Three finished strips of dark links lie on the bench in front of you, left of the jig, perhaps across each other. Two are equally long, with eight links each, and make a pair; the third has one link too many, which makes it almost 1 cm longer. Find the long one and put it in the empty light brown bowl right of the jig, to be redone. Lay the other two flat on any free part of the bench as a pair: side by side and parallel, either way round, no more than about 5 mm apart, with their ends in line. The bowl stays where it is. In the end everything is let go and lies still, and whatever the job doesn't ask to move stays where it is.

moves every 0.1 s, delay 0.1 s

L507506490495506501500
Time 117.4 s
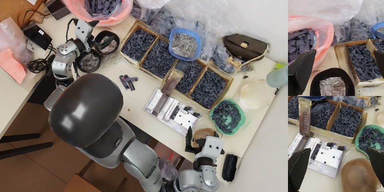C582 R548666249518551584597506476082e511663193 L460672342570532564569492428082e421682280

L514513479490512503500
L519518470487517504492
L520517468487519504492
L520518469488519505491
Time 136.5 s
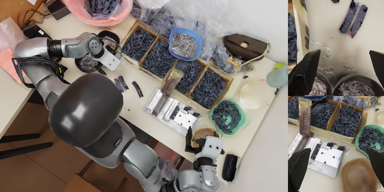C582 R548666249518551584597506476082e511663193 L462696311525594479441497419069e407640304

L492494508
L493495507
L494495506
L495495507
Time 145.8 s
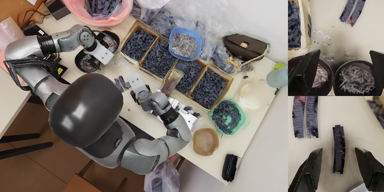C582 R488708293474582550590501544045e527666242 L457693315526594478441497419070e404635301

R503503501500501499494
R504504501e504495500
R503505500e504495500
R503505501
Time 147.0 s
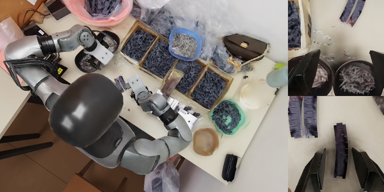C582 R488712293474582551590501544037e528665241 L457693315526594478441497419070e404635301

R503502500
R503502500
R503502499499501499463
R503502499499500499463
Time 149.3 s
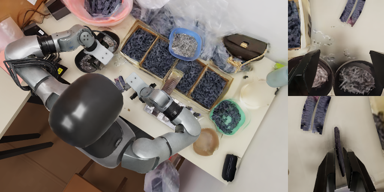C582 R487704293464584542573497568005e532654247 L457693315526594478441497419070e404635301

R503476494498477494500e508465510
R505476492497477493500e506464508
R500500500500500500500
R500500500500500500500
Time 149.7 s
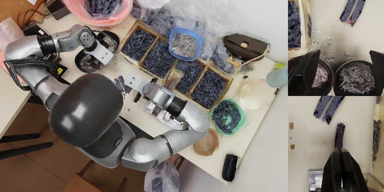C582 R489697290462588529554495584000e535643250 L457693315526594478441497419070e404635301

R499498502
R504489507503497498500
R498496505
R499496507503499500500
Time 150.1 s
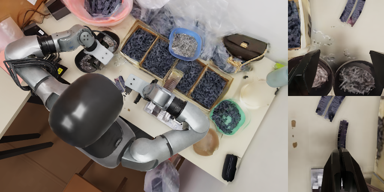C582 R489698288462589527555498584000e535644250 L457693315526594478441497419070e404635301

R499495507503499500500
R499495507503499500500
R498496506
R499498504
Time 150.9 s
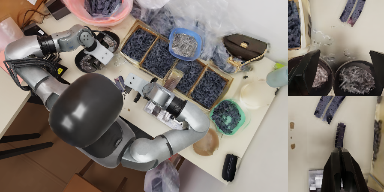C582 R489697290462588529554496584000e535643251 L457693315526594478441497419070e404635301

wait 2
R500504502499501498514
R499507503497502497513
R500510504495503495510
R502510502495503495500
R502510500495502495514
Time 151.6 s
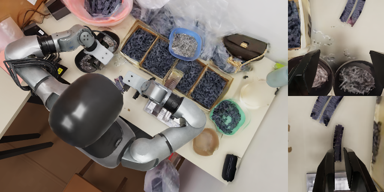C582 R488699292465590528555496583012e533645254 L457693315526594478441497419070e404635301

R502509500495502496514
R501508500495501496508
R501508500495502497500
R501507499496501497500e495494509
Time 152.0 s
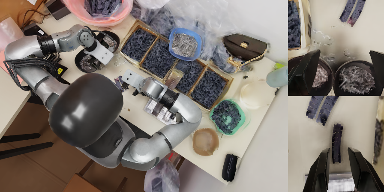C582 R488702293470592524556497582025e530645257 L457693315526594478441497419070e404635301

R501506500496501497500e496493508
R500506499497501498500
R499507498497501498514
R500506498497501498514
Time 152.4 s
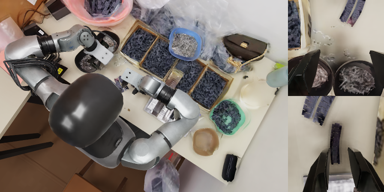C582 R488704294473594522557497582028e528644260 L457693315526594478441497419070e404635301

R500506498496501498508
R501506499496501498500
R500505499497501498500e495494507
R501505499497501497500e495493507
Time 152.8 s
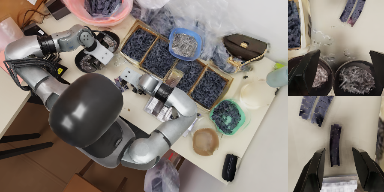C582 R488705294476595520558497581038e526645261 L457693315526594478441497419070e404635301

R499506499497501498500
R499507498496501498500
R500505499497501498500
R501503499498501498500
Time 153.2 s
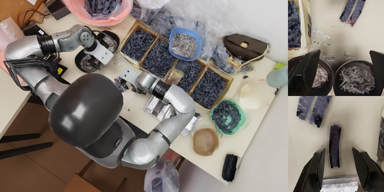C582 R488707294478596518559498581038e525643263 L457693315526594478441497419070e404635301

R501502498
R501501498
R500501498
R500501498
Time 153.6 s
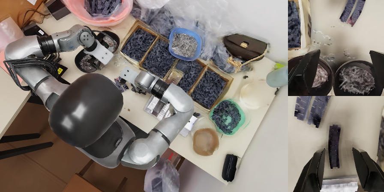C582 R488708295480596518560498580038e524644264 L457693315526594478441497419070e404635301

R500501498
hold
hold
hold
hold
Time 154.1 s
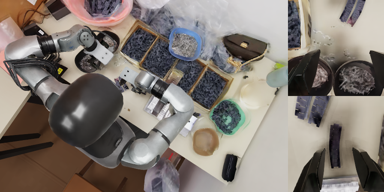C582 R488708294480596517560498580038e524644264 L457693315526594478441497419070e404635301

R500502498499499500494
R501504497498500500494
R501505497
R501505498
R501506497499500500500
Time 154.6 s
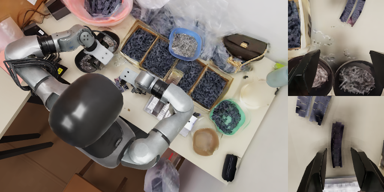C582 R488709293480597515559500580033e524644264 L457693315526594478441497419070e404635301

R501505497
R501504498
R500504498
R500505499
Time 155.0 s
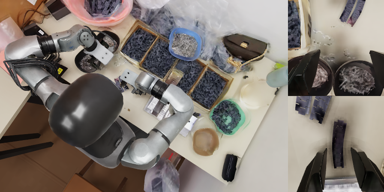C582 R489710292480597514559500581033e524644264 L457693315526594478441497419070e404635301

R500506499e500499501
R500506500e500499501
R501506500
R501505500
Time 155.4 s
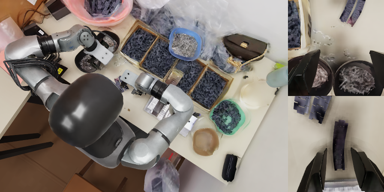C582 R489712292480597514559500581033e524644264 L457693315526594478441497419070e404635301

R500505500
R500506499
R500506499499501501500
R501505500
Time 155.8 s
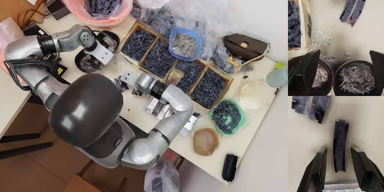C582 R489713292480597514559500581033e524645264 L457693315526594478441497419070e404635301

R500504500
R500504499
R500504498
R500504498
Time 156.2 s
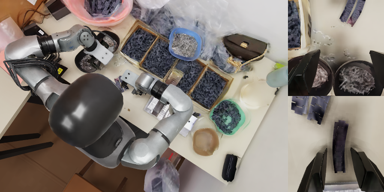C582 R488713292479597514559501580033e524645264 L457693315526594478441497419070e404635301

R500504498
R500504498
R500504498
R500504498
R500504498
R500504498
R500504498
R500504498
R500503498500500500495
R500502498500500500495
R500502497499500500468
R500502497499500500471
R499502497499500500480
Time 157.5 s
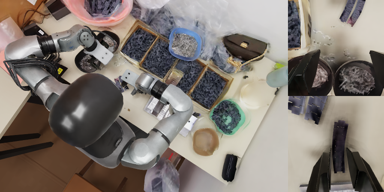C582 R489713293480597515560500580020e524645264 L457693315526594478441497419070e404635301

R500502497499500500480
R500502497499500500480
R500501498
R500500498
R500500498
R499500498
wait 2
R501497499500499501490e502497499
R506489500501497501490e507489497
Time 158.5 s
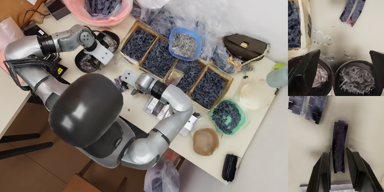C582 R489713292481597515559500580020e524644264 L457693315526594478441497419070e404635301

R512478502502493501490e512478494
R516466504504489501490e516467490
R517459500504485501490e517461485
R516456493503483501490e516459480
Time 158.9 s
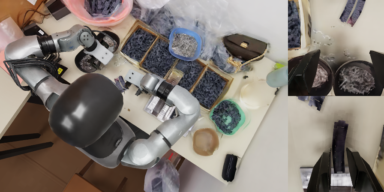C582 R494705291478597513554501584020e528637261 L457693315526594478441497419070e404635301

R513457487502482500490e513460477
R511462483501483499490e509465477
R507470483500485498490e506473480
R504480488500489499490e503483486
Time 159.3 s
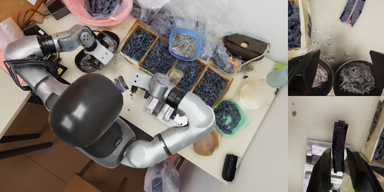C582 R499691286476597509537501593020e533624254 L457693315526594478441497419070e404635301

R501490496501494499490e501492494
R501495502502497499490
R501497505
R502497506
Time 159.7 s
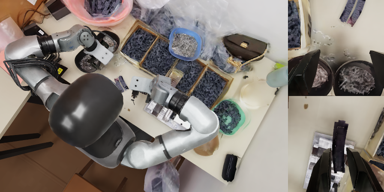C582 R499688282475597505531503595020e534621251 L457693315526594478441497419070e404635301

R502497506
R501497506
R501498504
R501499503
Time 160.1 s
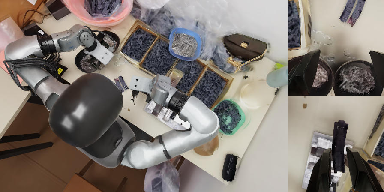C582 R499688283476597506530501595020e534621251 L457693315526594478441497419070e404635301

R501499502
hold
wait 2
R505500500499504500490e501501498
R517502499497511501490e505502491
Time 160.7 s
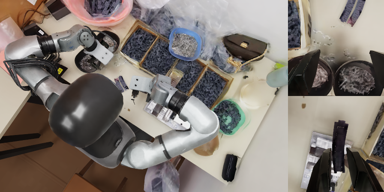C582 R500687283476597507530500595020e534621250 L457693315526594478441497419070e404635301

R535504494495522501490e509505480
R553507486492533502490e512507469
R567509473489541502490e512507461
R576509459488547502490e509506455
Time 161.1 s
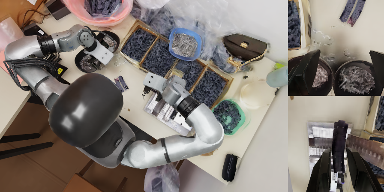C582 R514689281477597508556507582020e537622243 L457693315526594478441497419070e404635301

R577508442486551502490e505504451
R572506427486552502490e499501451
R562502418486551502490e494498454
R549498415487547501490e490496458
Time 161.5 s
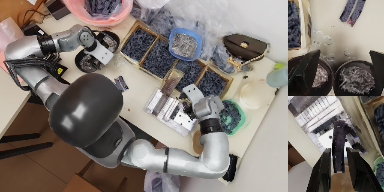C582 R543691262481598506593517531020e539623226 L457693315526594478441497419070e404635301

R535494420489540500490e489496466
R523493434491532500490e489495474
R513494456494521500490e492496484
R505498479497510500490e497499494
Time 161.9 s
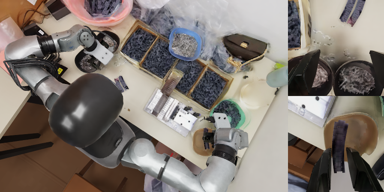C582 R557689237484599503597517484020e536621214 L457693315526594478441497419070e404635301

R500501490498504501490
R498502495
R499501496
R498501496
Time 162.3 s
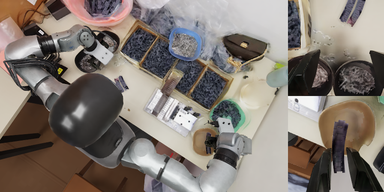C582 R559689234484599503596516479020e536621213 L457693315526594478441497419070e404635301

R499501496
R499501497
hold
hold
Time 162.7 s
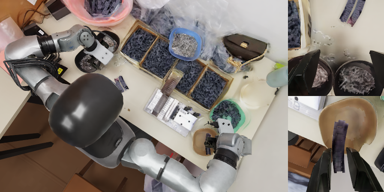C582 R558689233483599502596517478020e536621213 L457693315526594478441497419070e404635301

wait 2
R502509501e503504505
R506531503499499501490e509513514
R508551505500500500490e514523522
R507549505e511523519
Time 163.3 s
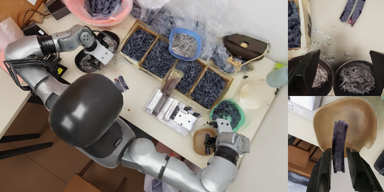C582 R559696233483598500596517480020e537623215 L457693315526594478441497419070e404635301

R506526502502502498490e505512509
R504508501
hold
hold
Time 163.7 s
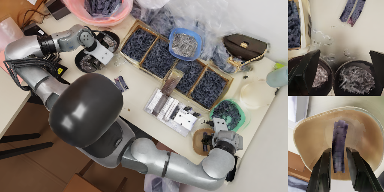C582 R561705234484599501596516479020e540628219 L457693315526594478441497419070e404635301

hold
hold
R500500500500500500522
R500500500500500500522
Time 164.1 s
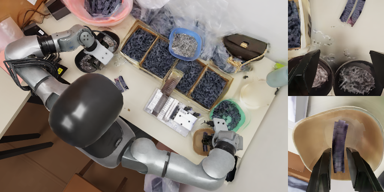C582 R561705234484599501596516479022e539628219 L457693315526594478441497419070e404635301

R500500500500500500518
hold
hold
hold
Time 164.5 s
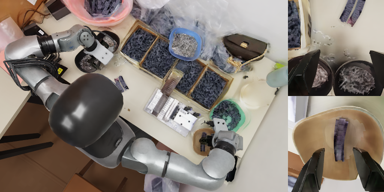C582 R561705234484599501596516479041e539628219 L457693315526594478441497419070e404635301

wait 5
R500493501e499497499
R501477501500499501500e497490496
R500459500499498502500e494483491
R499449496497498501500e491481487
R496451495497500500500e490484486
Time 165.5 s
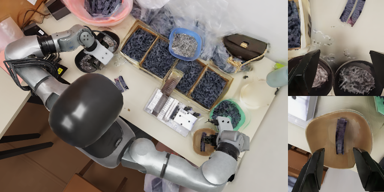C582 R562695235483599503596517479041e538624217 L457693315526594478441497419070e404635301

R496465496e492489489
R497483498e496495495
R499495499
hold
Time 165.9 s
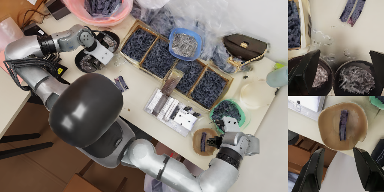C582 R561684234484599502596516478041e536620213 L457693315526594478441497419070e404635301

hold
hold
hold
hold
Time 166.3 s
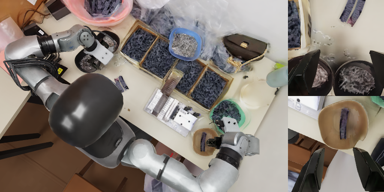C582 R561684234483599501596517478041e536620213 L457693315526594478441497419070e404635301

hold
hold
hold
hold
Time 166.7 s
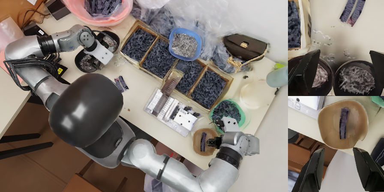C582 R561684234483599501596516479041e536620214 L457693315526594478441497419070e404635301

hold
hold
hold
hold
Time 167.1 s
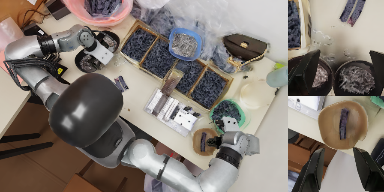C582 R561684234484599501596516479041e536620214 L457693315526594478441497419070e404635301

hold
hold
hold
hold
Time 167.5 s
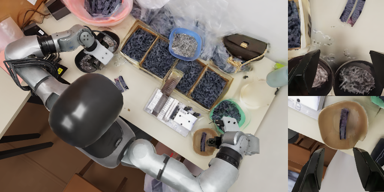C582 R561684234484599501596516479041e536620214 L457693315526594478441497419070e404635301

done
